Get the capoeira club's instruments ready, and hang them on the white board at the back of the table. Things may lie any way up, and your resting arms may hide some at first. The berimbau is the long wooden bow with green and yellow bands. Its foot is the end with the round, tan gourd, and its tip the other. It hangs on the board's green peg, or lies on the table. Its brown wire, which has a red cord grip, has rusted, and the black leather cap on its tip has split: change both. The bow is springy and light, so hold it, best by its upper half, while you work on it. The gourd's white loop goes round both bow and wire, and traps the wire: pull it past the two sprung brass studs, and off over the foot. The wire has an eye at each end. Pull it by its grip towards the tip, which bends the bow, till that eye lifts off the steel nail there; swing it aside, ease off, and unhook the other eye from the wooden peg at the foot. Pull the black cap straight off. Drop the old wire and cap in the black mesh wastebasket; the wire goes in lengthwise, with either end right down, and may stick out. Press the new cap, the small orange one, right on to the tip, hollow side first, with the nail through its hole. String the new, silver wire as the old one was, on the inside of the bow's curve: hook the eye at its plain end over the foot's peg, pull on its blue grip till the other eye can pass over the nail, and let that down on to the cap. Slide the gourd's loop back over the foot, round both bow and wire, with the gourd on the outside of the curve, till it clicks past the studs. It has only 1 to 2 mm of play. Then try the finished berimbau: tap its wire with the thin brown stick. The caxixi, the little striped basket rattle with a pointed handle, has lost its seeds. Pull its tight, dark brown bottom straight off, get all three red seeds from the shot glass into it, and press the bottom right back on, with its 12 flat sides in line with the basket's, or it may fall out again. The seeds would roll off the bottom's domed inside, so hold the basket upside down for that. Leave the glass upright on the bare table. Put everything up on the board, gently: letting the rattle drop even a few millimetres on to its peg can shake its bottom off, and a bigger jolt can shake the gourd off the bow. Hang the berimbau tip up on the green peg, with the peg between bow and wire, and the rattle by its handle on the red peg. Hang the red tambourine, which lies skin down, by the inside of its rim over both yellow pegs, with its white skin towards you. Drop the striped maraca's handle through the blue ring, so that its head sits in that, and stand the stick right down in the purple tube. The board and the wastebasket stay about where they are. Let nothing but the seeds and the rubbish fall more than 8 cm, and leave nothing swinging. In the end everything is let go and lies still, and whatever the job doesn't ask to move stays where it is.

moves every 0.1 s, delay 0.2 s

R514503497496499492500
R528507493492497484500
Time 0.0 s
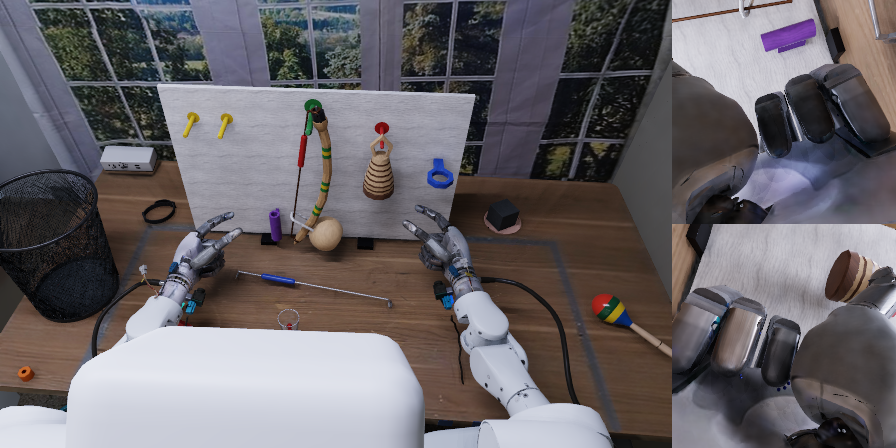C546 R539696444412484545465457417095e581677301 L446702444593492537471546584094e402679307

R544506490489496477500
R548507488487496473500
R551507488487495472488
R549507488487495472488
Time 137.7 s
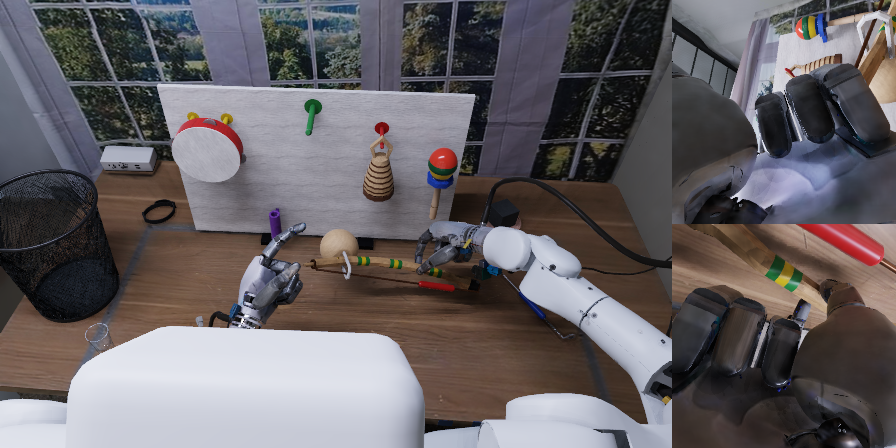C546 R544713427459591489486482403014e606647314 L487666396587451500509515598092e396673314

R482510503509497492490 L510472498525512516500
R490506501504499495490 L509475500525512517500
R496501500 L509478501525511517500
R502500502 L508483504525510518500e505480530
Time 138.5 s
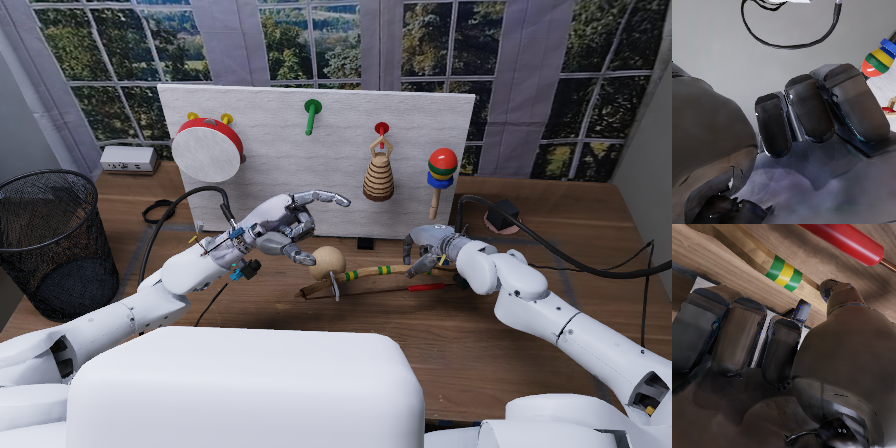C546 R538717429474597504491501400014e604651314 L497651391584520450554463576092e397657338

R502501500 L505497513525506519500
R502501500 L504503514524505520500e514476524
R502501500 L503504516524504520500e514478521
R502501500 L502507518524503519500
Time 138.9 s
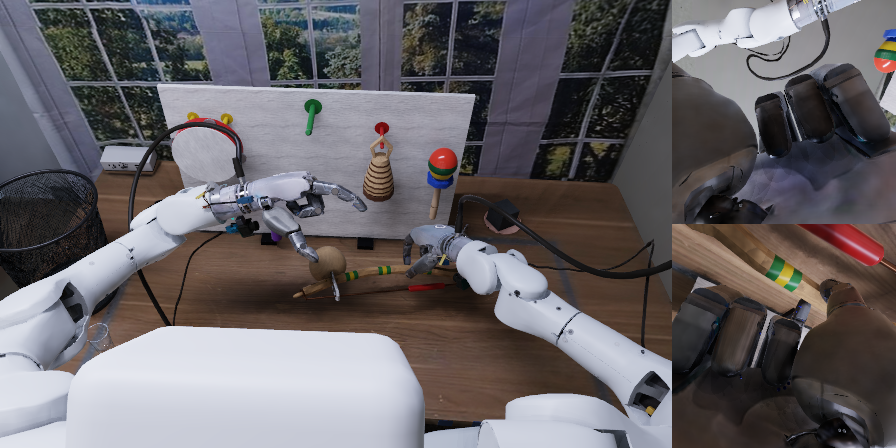C546 R538717429474597504491501400014e604651314 L499653394567559455573459555092e401646349

R502501501 L501510519524503519500
R502501501 L500516520524501519500
L499519521524500519500
L499523522523499519500
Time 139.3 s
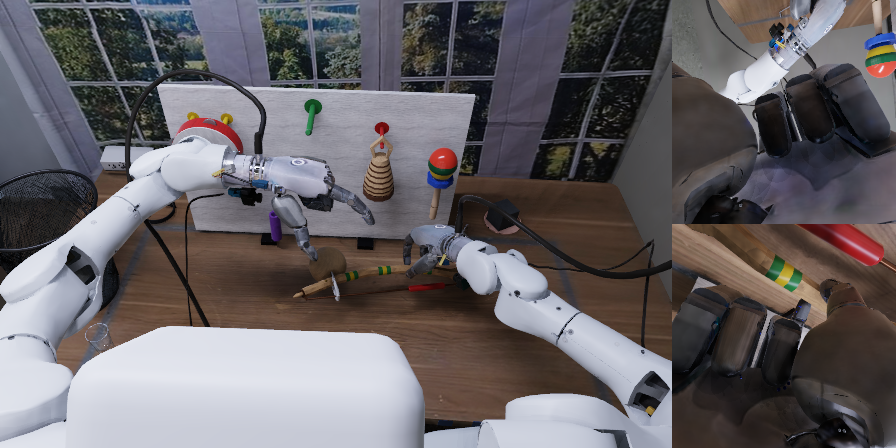C546 R538717429475597504491501400014e604651314 L500661400542588479587467537092e405639354

L499527523523499519500
L498534524523498518500
L497541525522497517500
L495547524520497516500
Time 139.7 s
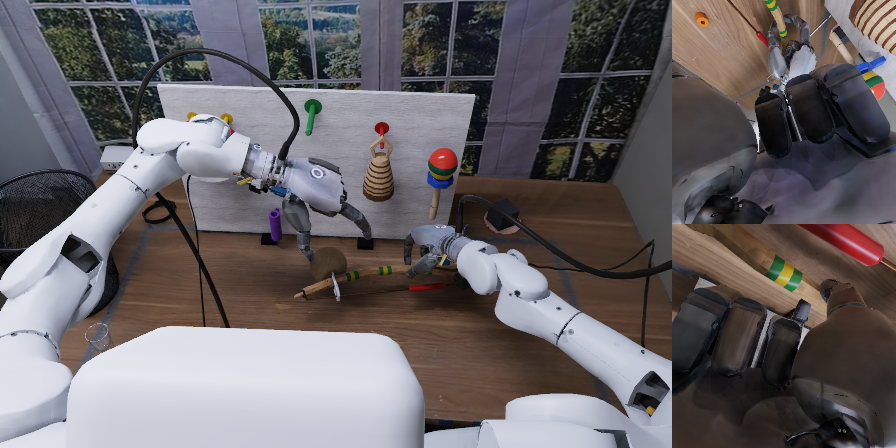C546 R539717429475597504491502400014e604651314 L498675411514598513594483531092e406638355

L495550523518497514500e498515492
L495549521516497512500e499515491
L493549519514497512500
L496539513510497509500
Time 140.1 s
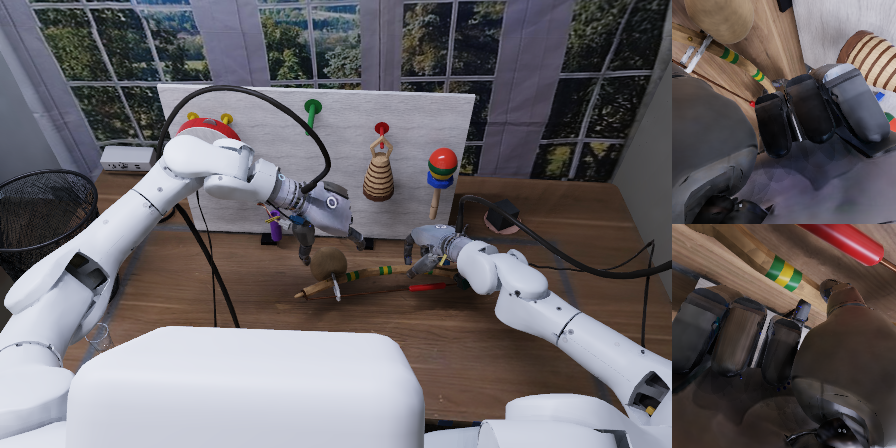C546 R539717429475597504491502400014e604651314 L495694423491590542594495532092e406644352

L499529507507498506500
L501514502503500502500
L501506499
L501501500
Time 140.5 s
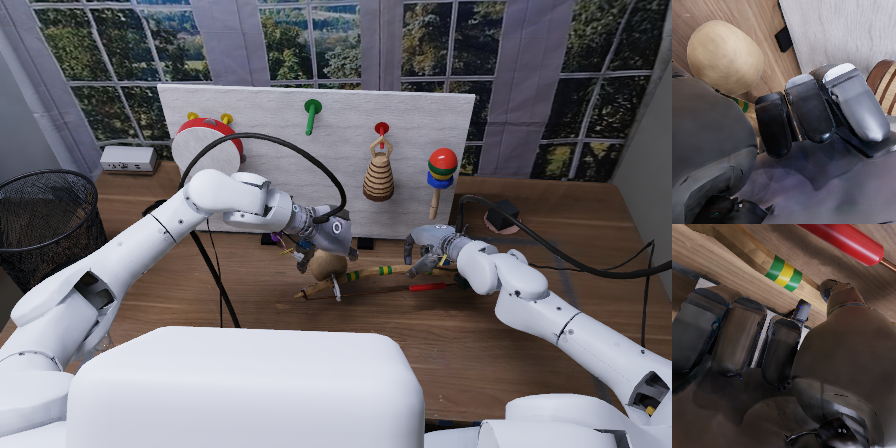C546 R539717429475597504491502400014e604651314 L493706427481584551594500535092e406648350

hold
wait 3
L504501501505501503500
L508501503509503506500
L508508504506504504500
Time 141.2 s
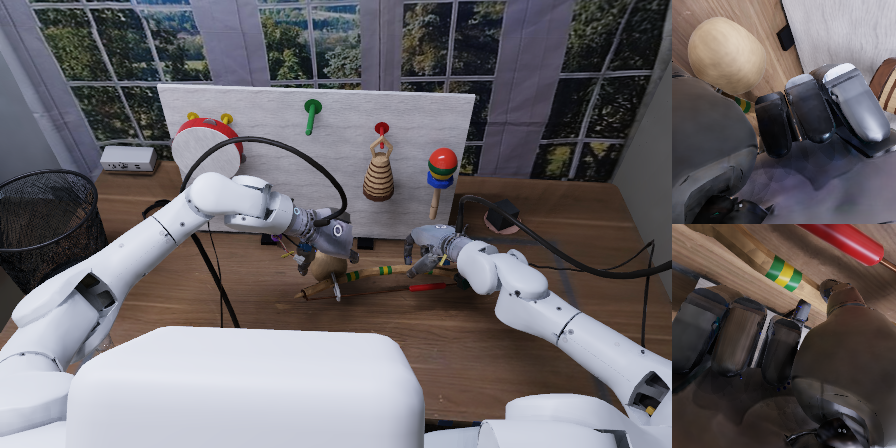C546 R539717429475597504491502400014e604651314 L493706428480582554594501535092e407649350

L502516508502502501500
L495517512
L495516512
L498511508
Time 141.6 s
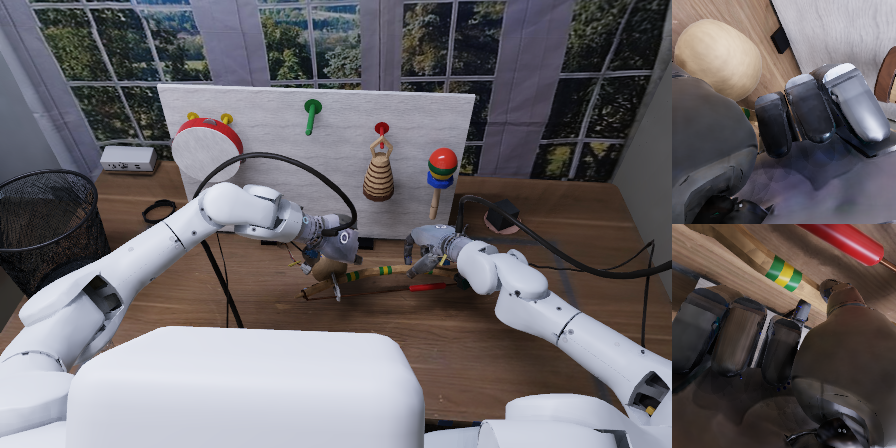C546 R539717429475597504491502400014e604651314 L495710431479578559595502531092e408650350

L498507505
L499502502500500500460
L500500501500500500460
L500500501500500500460
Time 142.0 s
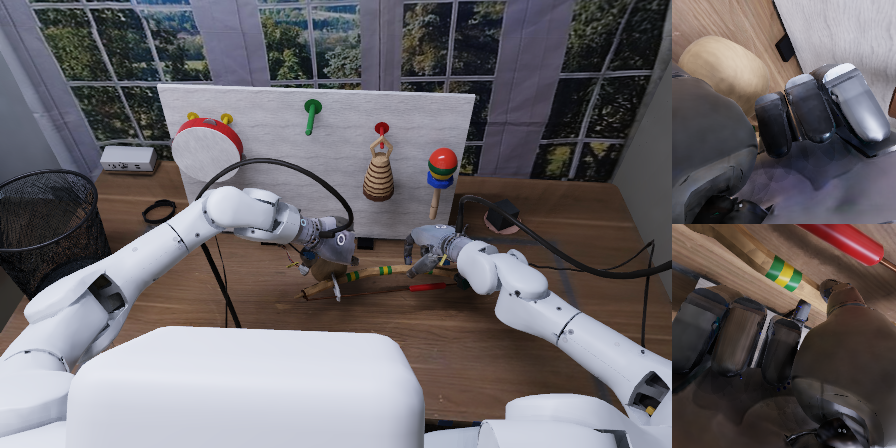C546 R539717429475597504491502400014e604651314 L493715433479578559595502531077e410649351

L500499501500500500460
L500499501501500500460
hold
hold
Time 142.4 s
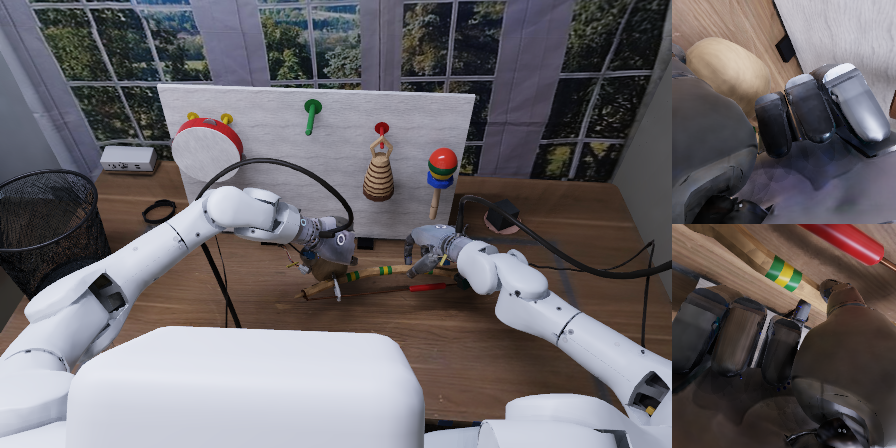C546 R539717429475597504491502400014e604651314 L494715433479578559595502531077e410649351

hold
hold
L497499499501496501490
L494499497501491503490
L493499495501489504490
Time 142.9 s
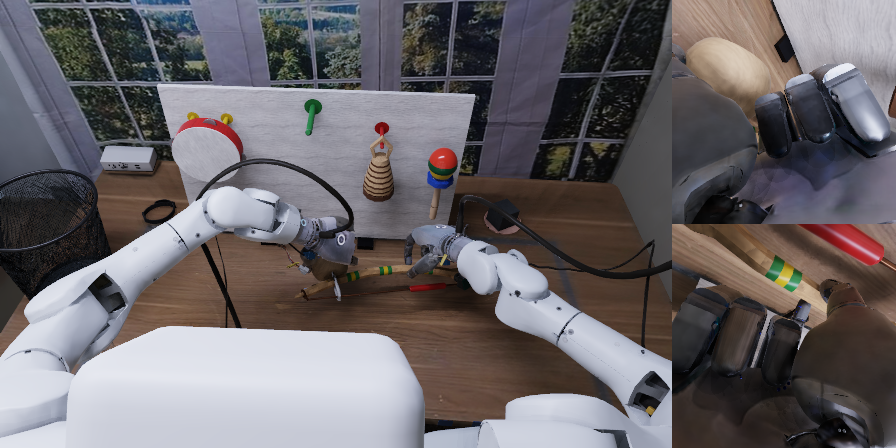C546 R539717429475597504491502400014e604651314 L493714433477577559594503533077e410650350

L493498494502489504490
L494498494502489504490
L494498494502488504490
L493498493501492503490
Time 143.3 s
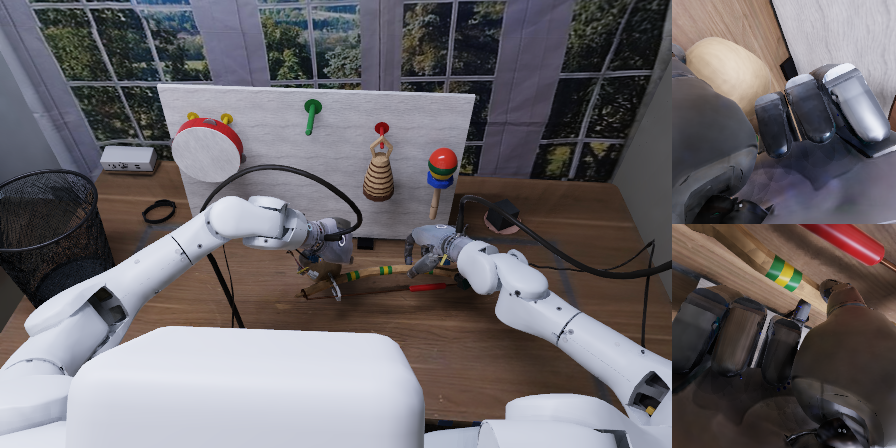C546 R539717429475597504491502400014e604651314 L489714432462573556587508549077e409654348

L492499491501496501490
L489499491
L486500491
L484500493
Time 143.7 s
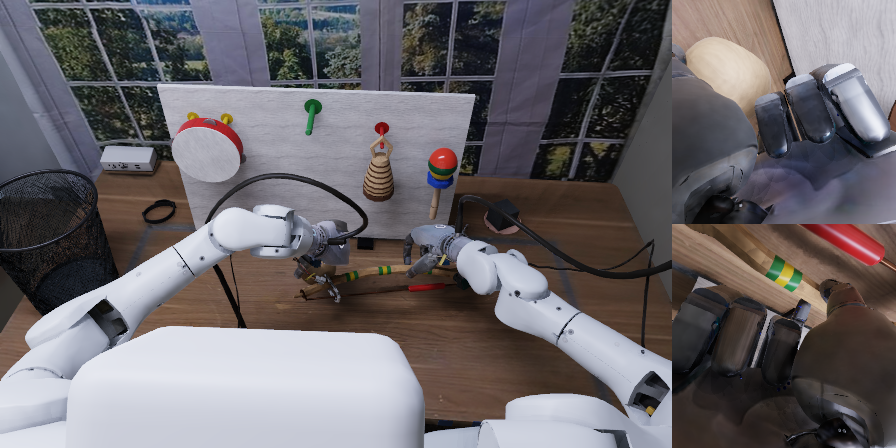C546 R538717429475597504491502400014e604651314 L486713429455571554583509556077e408657345

L484500494
L485501494
L486501494
L492501496
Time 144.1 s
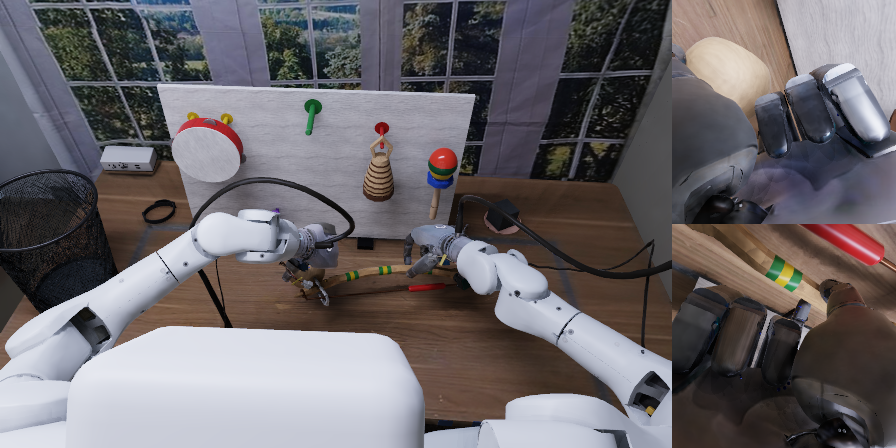C546 R539717429475597504491502400014e604651314 L480712428455571554582509556077e403657342

L497501498
hold
hold
hold
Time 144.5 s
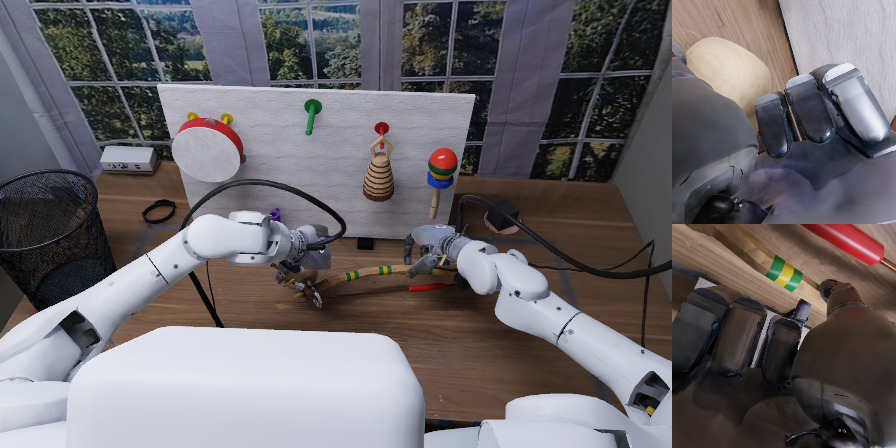C546 R539717429475597504491502400014e604651314 L478713426455571554582509556077e400657341

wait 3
L498500499
L495500498499500499490
L493500498
L492500498500499499490
L492500497
L492500496
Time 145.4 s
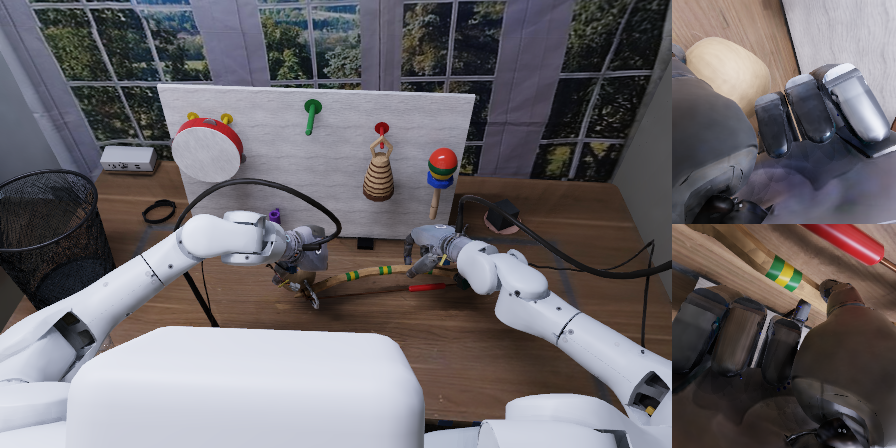C546 R539717429475597504491502400014e604651314 L475712426456572554582509556077e399657340

L491500496
L492500496
L492500497
L492499497
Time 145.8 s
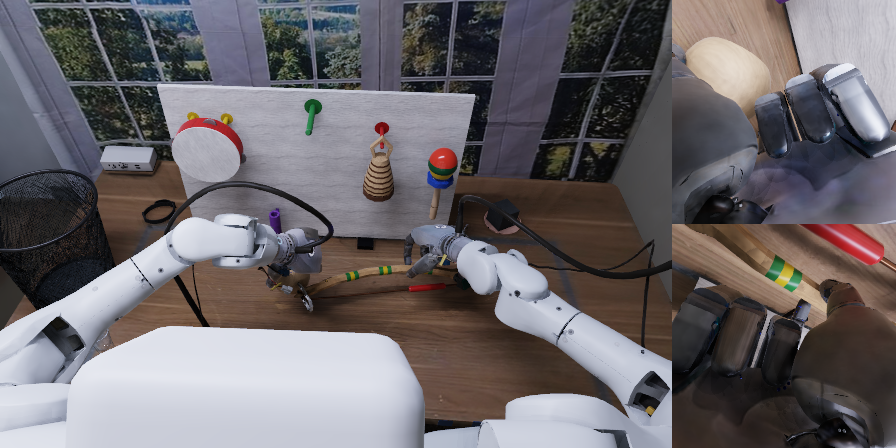C546 R539717429475597504491502400014e604651314 L472713424456572553582508556077e396656338

L495499498
hold
hold
hold
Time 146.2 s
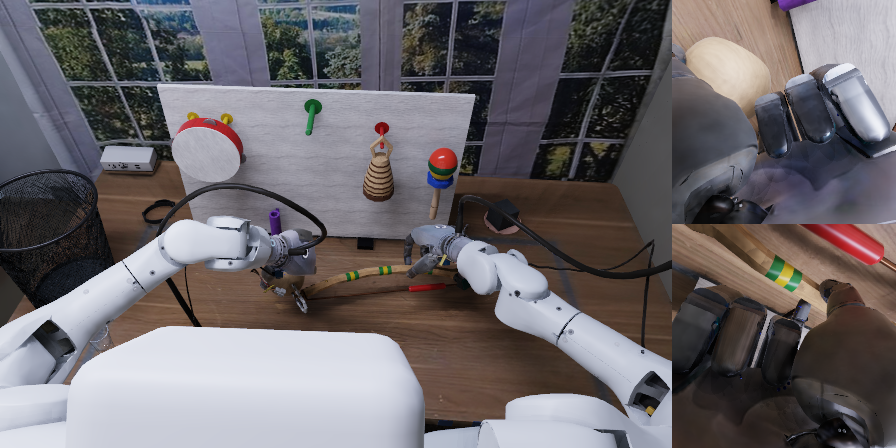C546 R539717429475597504491502400014e604651314 L470712423456572553582508556077e394656336

hold
L495500499500498500490
L491500496
L487500494
L485499492501499500490
L485499492
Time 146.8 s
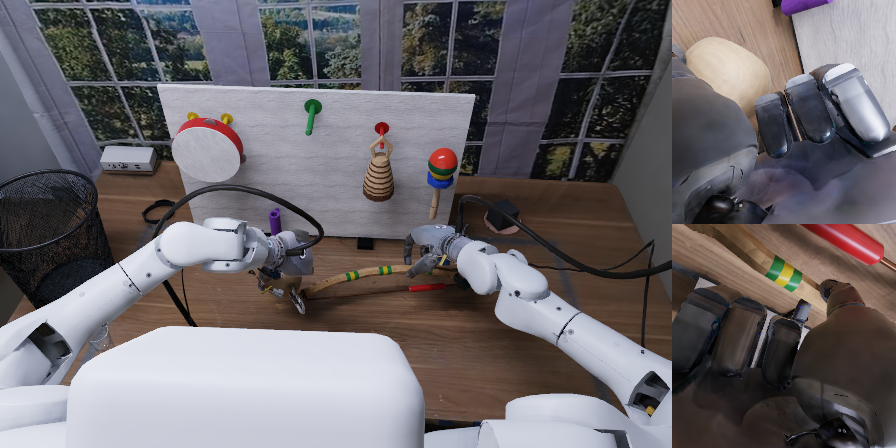C546 R539717429475597504491502400014e604651314 L467712421455572553581508557077e391656334

L487500492
L485503493500494494490
L482504493500488487490
L475509492500483481490
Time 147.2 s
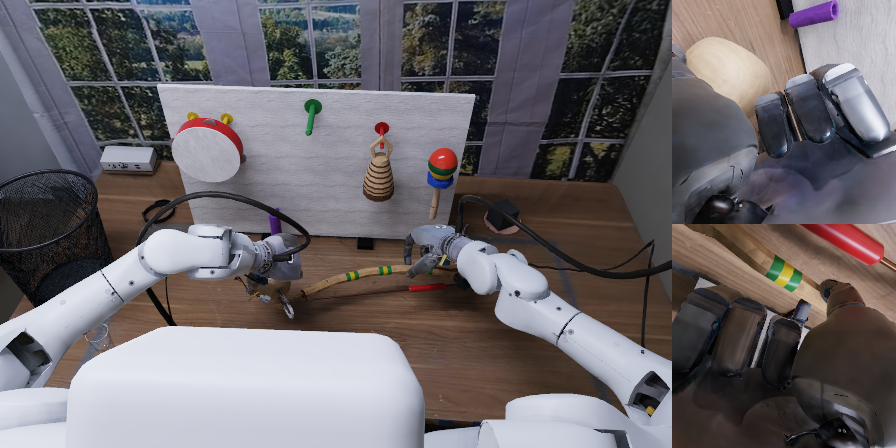C546 R539717429475597504491502400014e604651314 L462712419456574552580504560077e385655328

L471511492500480477490
L467514493500478477490
L467515495499478477490
L468515498499478477490
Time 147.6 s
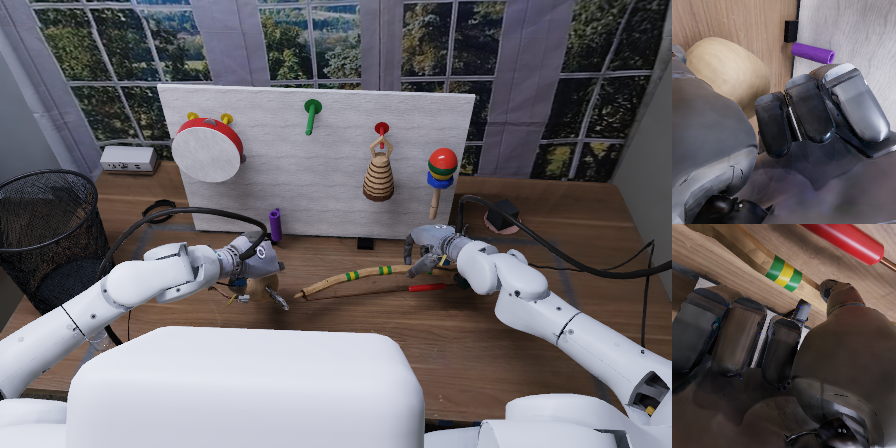C546 R539717429475597504491502400014e604651314 L453713418470585542558481579077e378656313

L467515502500478477490
L468515504500478477490
L468515505499478476490
L470514508499478476490
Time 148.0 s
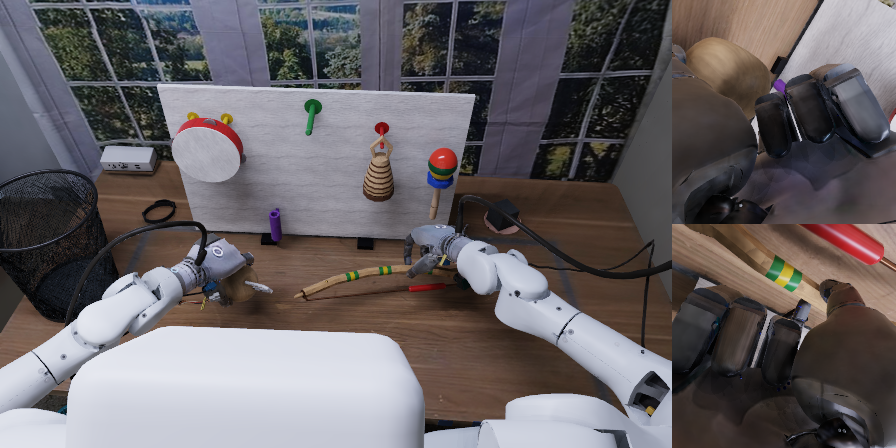C546 R539717429475597504491502400014e604651314 L442717420490593536522467592077e376659300

L469513512500478476490
L470512514500478476490
L470511516500478476490
L471510519500478476490
